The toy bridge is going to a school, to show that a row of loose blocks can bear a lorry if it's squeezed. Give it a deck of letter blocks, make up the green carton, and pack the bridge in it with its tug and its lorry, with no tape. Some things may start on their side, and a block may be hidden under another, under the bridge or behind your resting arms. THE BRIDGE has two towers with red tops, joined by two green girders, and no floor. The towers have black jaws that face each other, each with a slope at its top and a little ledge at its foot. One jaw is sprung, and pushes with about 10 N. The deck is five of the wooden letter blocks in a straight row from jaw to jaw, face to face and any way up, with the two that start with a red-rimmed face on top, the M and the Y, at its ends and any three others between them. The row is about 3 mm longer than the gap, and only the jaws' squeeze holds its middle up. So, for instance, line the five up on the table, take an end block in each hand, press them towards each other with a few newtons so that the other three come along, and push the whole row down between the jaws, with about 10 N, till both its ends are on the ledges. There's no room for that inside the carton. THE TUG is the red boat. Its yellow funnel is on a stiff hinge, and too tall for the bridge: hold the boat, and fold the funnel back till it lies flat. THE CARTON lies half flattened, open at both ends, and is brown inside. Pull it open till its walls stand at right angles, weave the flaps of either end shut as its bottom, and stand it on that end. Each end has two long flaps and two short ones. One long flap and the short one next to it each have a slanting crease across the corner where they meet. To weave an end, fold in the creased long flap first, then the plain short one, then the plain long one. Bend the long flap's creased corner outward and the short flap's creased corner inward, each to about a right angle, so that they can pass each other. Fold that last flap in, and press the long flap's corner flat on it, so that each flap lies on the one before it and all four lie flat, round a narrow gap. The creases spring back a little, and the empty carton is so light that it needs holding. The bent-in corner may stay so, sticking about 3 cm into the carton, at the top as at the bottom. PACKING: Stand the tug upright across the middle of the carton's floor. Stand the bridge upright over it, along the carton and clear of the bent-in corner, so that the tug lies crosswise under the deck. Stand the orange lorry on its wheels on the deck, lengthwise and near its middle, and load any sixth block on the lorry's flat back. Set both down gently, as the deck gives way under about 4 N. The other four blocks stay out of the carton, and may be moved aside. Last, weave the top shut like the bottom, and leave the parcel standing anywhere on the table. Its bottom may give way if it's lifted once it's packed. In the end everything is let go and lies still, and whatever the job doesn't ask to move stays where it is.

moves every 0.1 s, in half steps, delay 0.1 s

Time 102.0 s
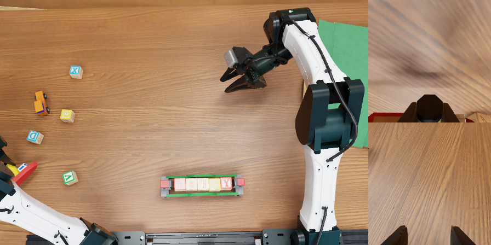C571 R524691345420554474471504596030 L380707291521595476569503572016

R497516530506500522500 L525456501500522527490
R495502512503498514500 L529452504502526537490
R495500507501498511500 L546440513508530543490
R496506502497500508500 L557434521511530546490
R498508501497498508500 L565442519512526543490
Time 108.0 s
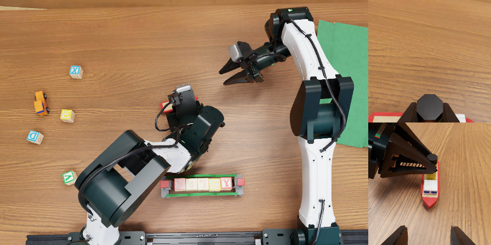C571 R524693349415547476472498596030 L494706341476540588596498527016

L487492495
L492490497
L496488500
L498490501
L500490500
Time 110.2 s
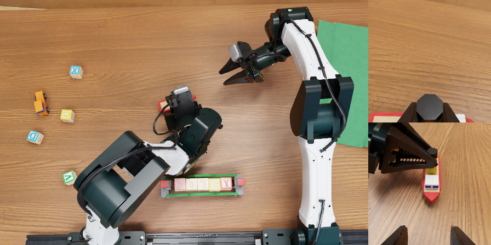C571 R524693349415547476472498596030 L492704341474536590596496529016

L498530496492500506490
L499524498495500503490
L502512499
L503504501
hold
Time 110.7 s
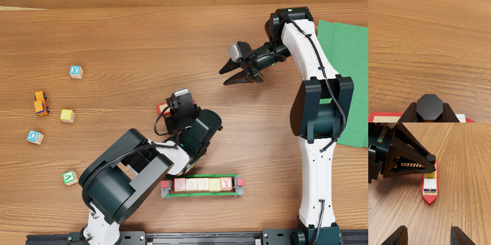C571 R524693349415547476472498596030 L492708340473539588596500529016

hold
hold
hold
hold
hold
L504498503
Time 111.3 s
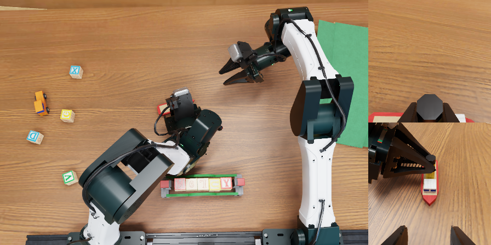C571 R524693349415547476472498596030 L492708340473539588596500529016

hold
hold
L502498504500502500530
L501498502500502500530
L503498501500502500521
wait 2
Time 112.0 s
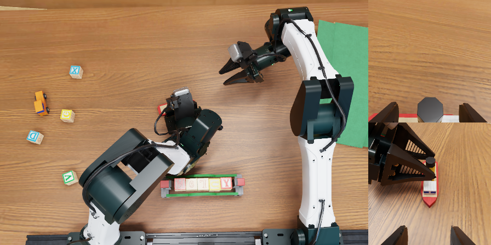C571 R524693349415547476472498596030 L492708340474539588596499528044

hold
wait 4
L502480504504500498500
L505462506506500495500
L508448489506500495500
L508436471505498496500
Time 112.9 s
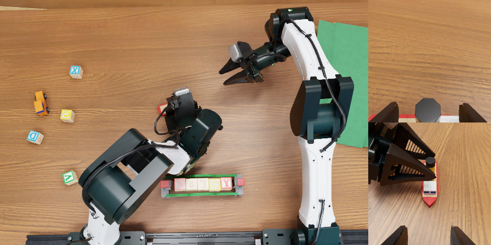C571 R524693349415547476472498596030 L492706340474539588596500528044

L509430460505498496500
L513430454506496495500
L507432479498502496500
L503430505491510500500
L502436517486518503500
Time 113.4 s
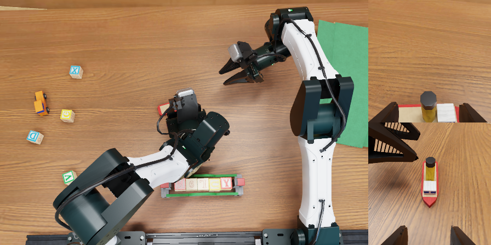C571 R524693349415547476472498596030 L495695334477543587597504524044

L501450515478526506500
L495470507473532513500
L498476505471536514500
L500478504470538512505
L501476506472542511505
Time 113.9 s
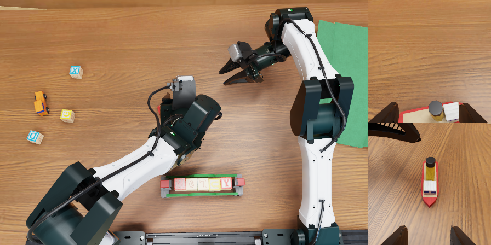C571 R524693349415547476472498596030 L492690336486558580599516506046

L500478504475544508500
L500480504475546508500
L501482502476548505500
L502482504478550504500
L501486502479552502500
